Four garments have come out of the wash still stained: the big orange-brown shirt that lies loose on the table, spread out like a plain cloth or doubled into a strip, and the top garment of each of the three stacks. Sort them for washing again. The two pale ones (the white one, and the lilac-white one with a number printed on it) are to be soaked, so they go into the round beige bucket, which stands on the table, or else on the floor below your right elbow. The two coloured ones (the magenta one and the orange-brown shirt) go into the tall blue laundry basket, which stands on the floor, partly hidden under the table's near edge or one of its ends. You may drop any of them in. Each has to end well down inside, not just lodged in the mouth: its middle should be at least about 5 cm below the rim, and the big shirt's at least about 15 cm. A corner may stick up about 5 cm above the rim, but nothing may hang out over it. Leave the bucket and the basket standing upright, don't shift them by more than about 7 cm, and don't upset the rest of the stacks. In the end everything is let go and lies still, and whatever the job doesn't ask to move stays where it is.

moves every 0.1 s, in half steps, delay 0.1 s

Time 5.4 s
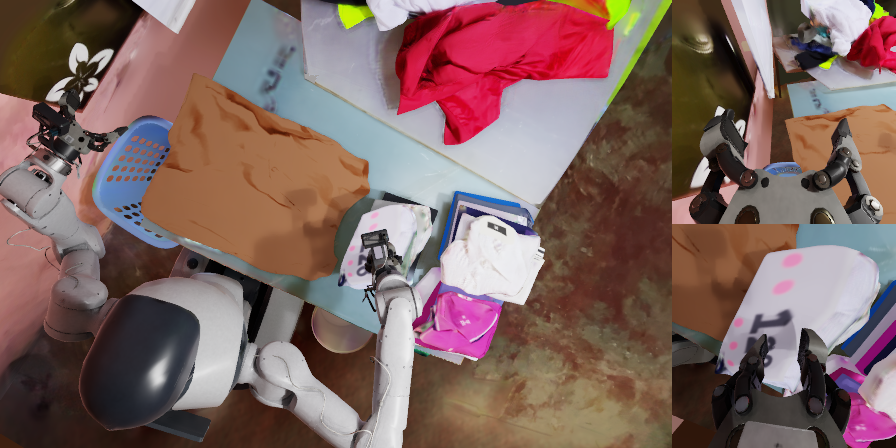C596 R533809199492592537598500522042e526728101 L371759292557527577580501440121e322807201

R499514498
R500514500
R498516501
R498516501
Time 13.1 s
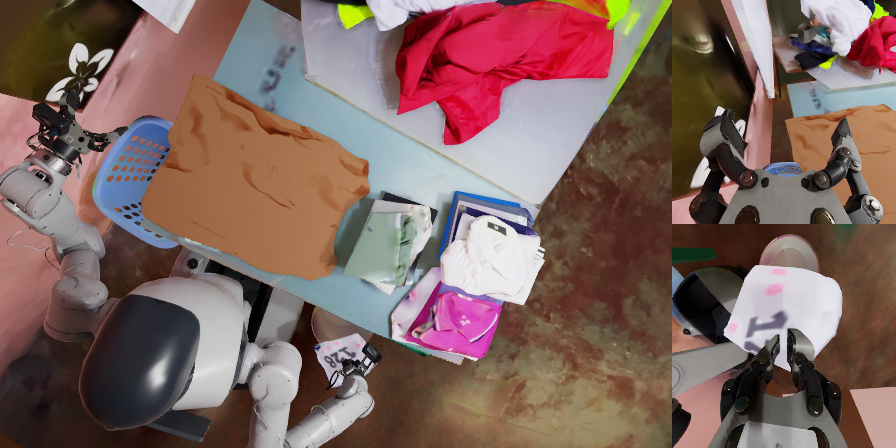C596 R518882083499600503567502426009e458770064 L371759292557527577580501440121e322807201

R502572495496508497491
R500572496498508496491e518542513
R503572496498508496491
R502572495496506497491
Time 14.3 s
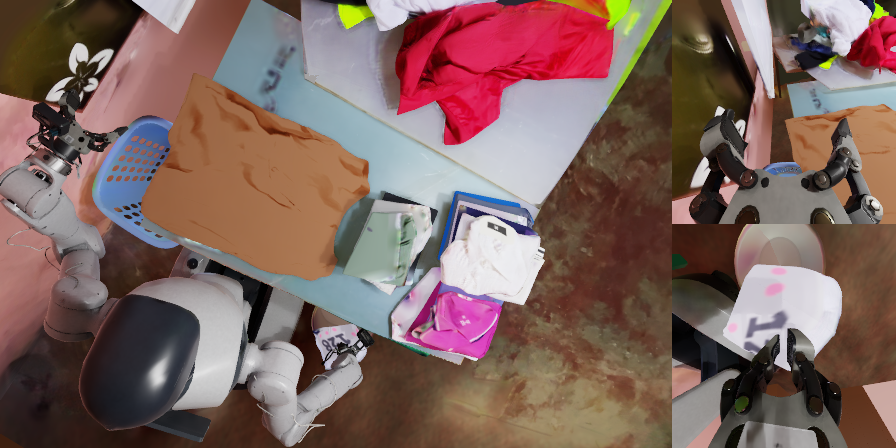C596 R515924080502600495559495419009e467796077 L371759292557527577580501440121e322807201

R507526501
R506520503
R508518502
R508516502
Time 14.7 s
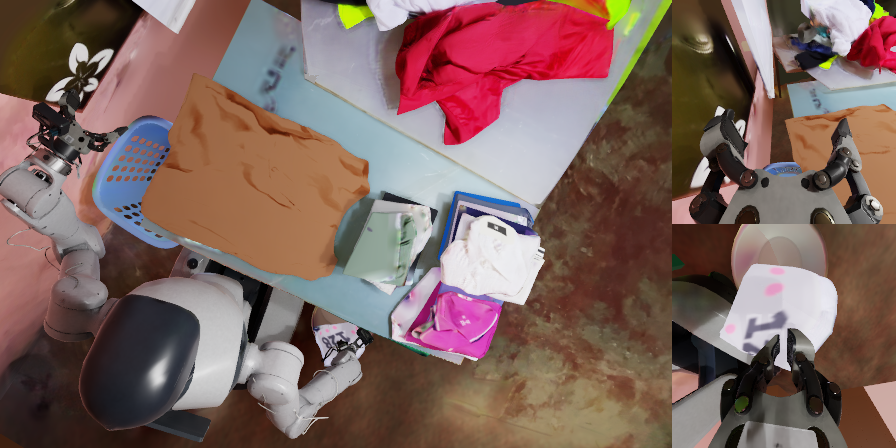C596 R515930080502600495558495419009e469800080 L371759292557527577580501440121e322807201

R508514502498500496491
R508514502
R506514503
R507514501
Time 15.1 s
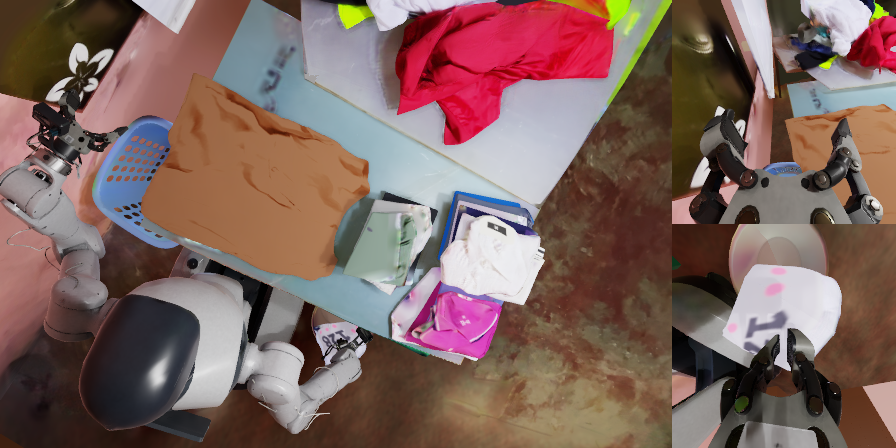C596 R515933080503600494559493419009e470802082 L371759292557527577580501440121e322807201

R507510501
R508504502
R508500502
R507500501
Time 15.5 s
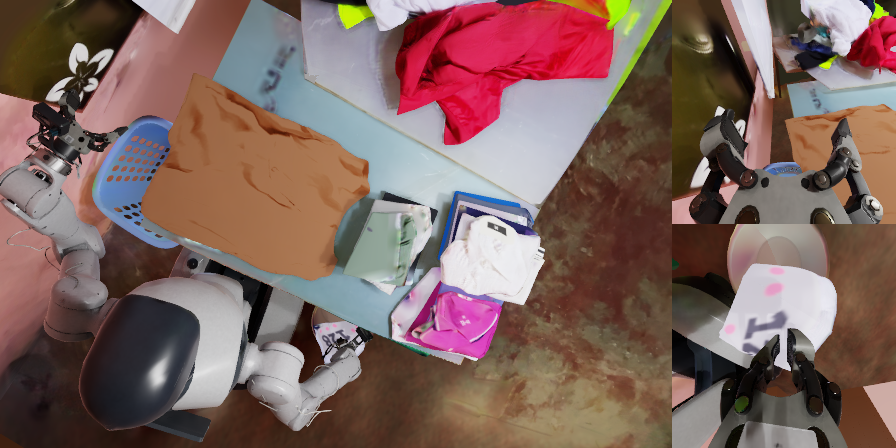C596 R515934080503600494558493419009e471804083 L371759292557527577580501440121e322807201

R507500501
R507500501
R505498502
hold
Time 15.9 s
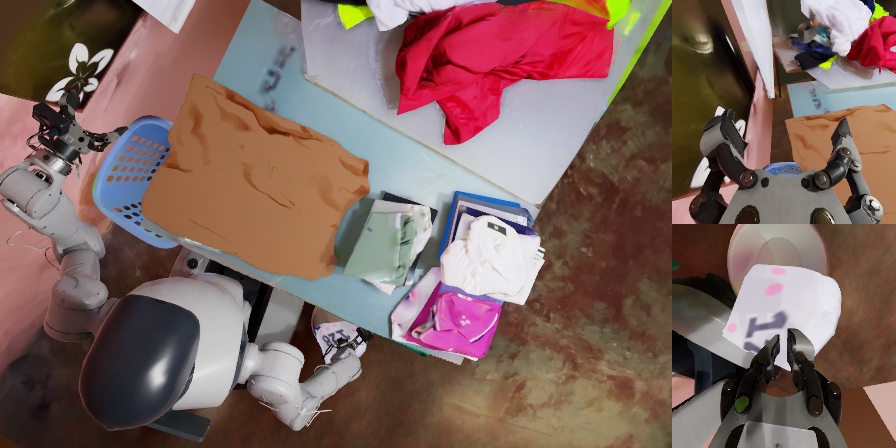C596 R515934080503600494558493419009e471804084 L371759292557527577580501440121e322807201

hold
hold
hold
hold
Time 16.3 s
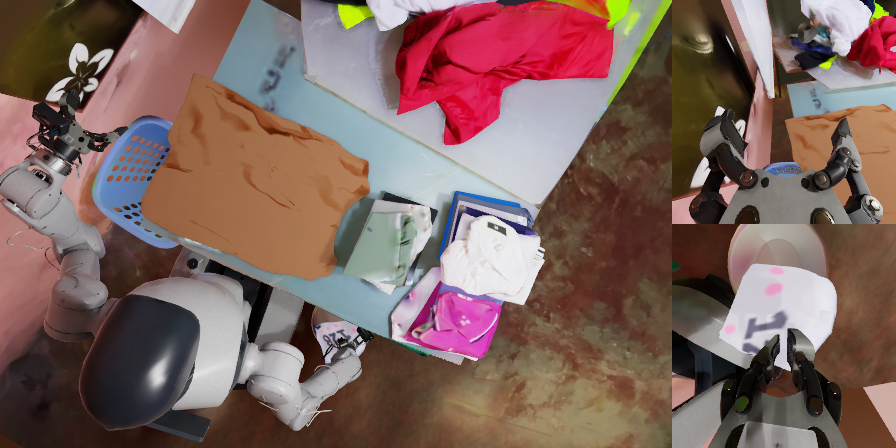C596 R515934080504600494558493419009e471804084 L371759292557527577580501440121e322807201

hold
hold
hold
hold
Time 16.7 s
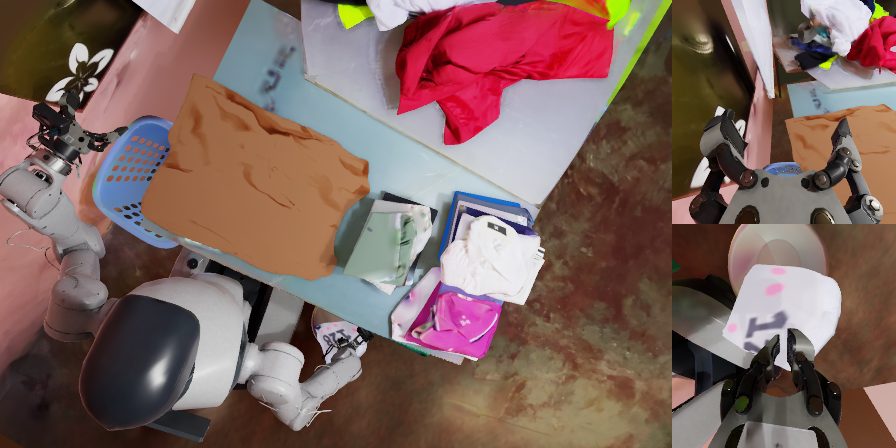C596 R516934080504600494558493419009e471804084 L371759292557527577580501440121e322807201

hold
hold
hold
hold
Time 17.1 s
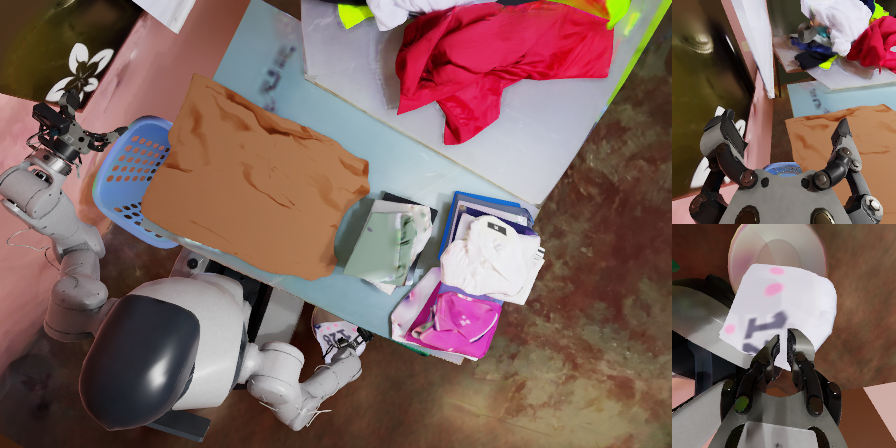C596 R516934080504600494558493419009e471804084 L371759292557527577580501440121e322807201

hold
hold
hold
hold
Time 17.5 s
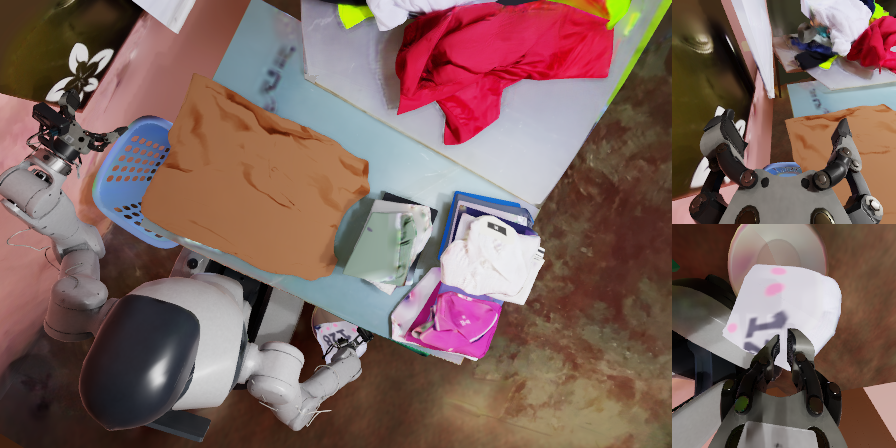C596 R516934080504600494558493419009e471804084 L371759292557527577580501440121e322807201

hold
hold
hold
hold
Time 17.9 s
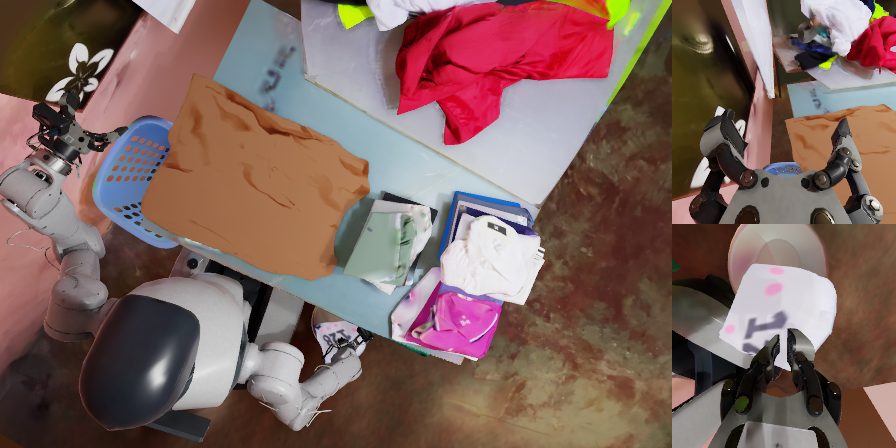C596 R516934080504600494558493419009e471804084 L371759292557527577580501440121e322807201

hold
hold
hold
hold
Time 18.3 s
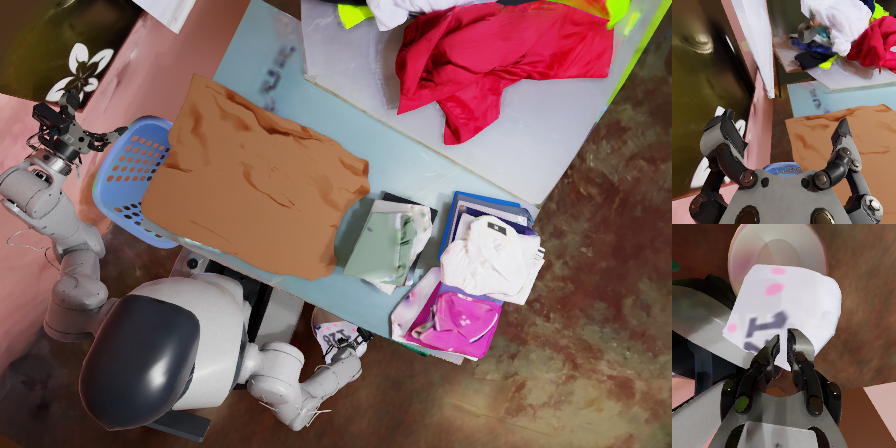C596 R516934080504600494558493419009e471804084 L371759292557527577580501440121e322807201

hold
hold
hold
hold
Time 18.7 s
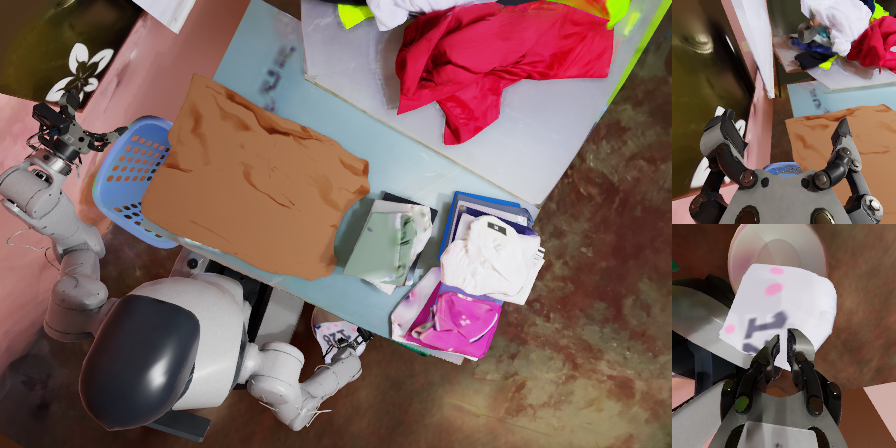C596 R516934080504600494558493419009e471804084 L371759292557527577580501440121e322807201

hold
hold
hold
hold
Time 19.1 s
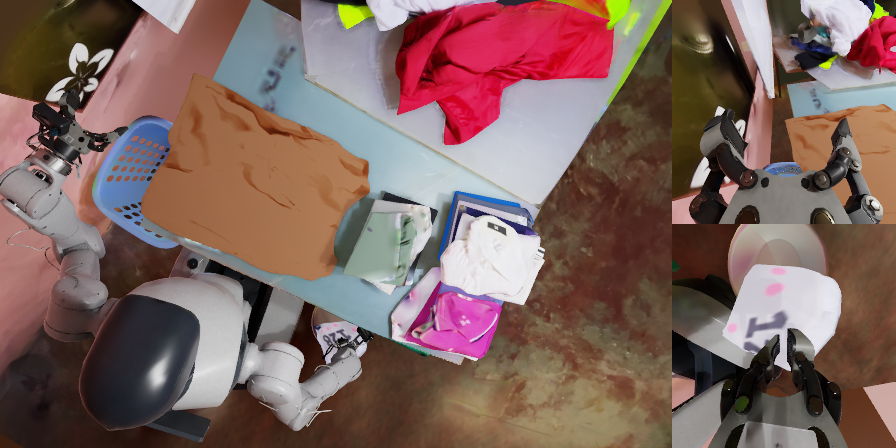C596 R516934080504600494558493419009e471804084 L371759292557527577580501440121e322807201

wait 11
R500502500500500500531
R500502500500500500531
R500500500500500500524
R501500502500500500506
hold
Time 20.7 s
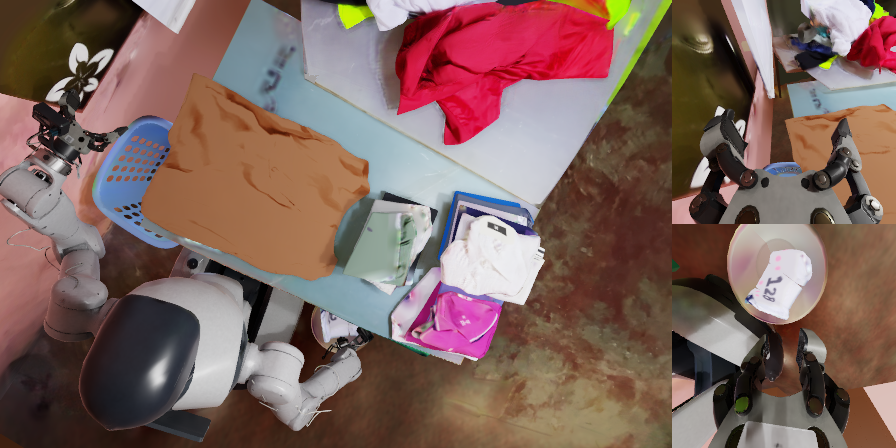C596 R516934080504600494558493419039e471804084 L371759292557527577580501440121e322807201

hold
hold
hold
hold
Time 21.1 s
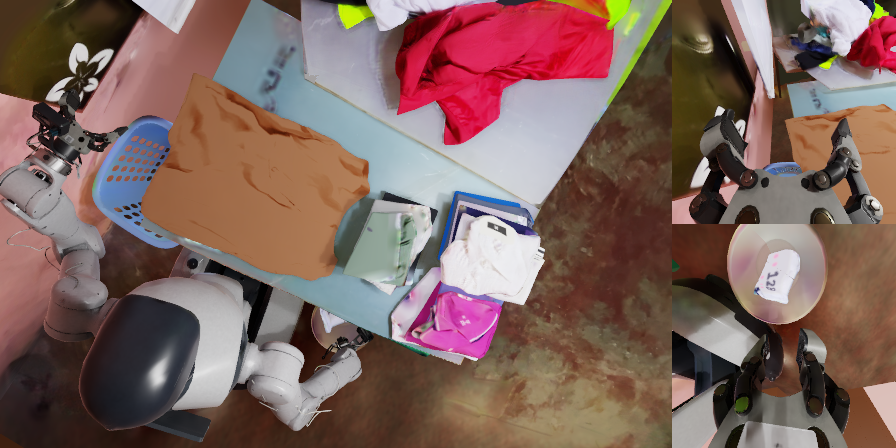C596 R516934080504600494558493419039e471803083 L371759292557527577580501440121e322807201

hold
hold
R501476502504498500500
R501452502510494497500
R499420498512488493500
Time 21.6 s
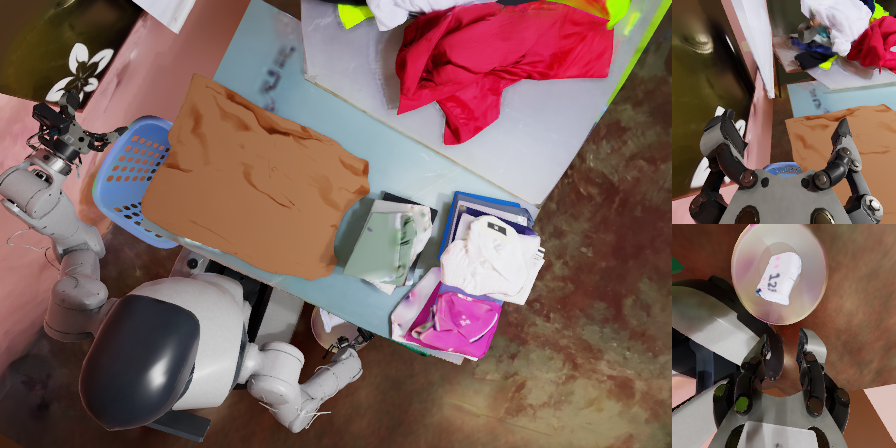C596 R516931081504600497559495420039e470801081 L371759292557527577580501440121e322807201

R495398496514484492500
R498384501515482494500
R499380503515484494500
R503378510515482494500
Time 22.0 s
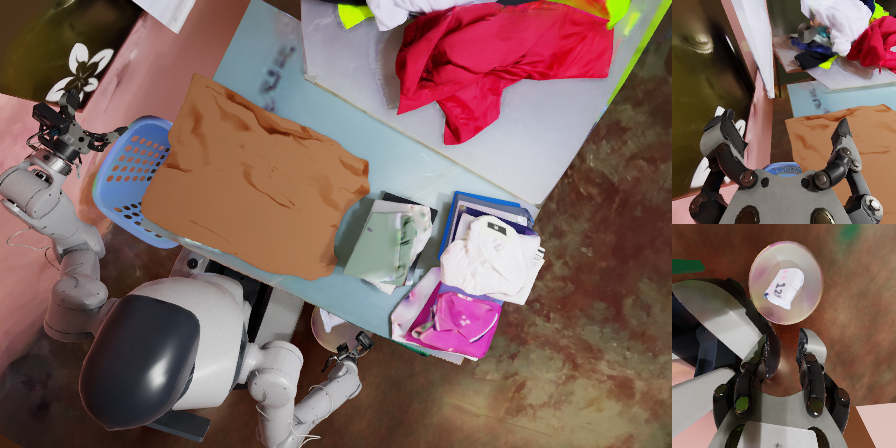C596 R517911083509599509568500427039e463786070 L371759292557527577580501440121e322807201

R504378512515482494500
R506380515515484494500
R507380517513484495500
R509382520510484497500
